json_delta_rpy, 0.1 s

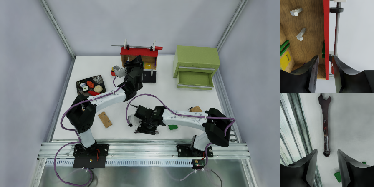R 109 -36 68, 5 28 -96, 99 -10 2, 42. L 446 27 302, 99 17 -3, 3 0 100, 29. Camera -174 2 951, 51 1 -86, 1 -100 -1

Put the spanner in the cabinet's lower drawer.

{"right": {"rotation": {"roll": -0.1, "pitch": -0.1, "yaw": 0.0}, "grip": 0.47}}
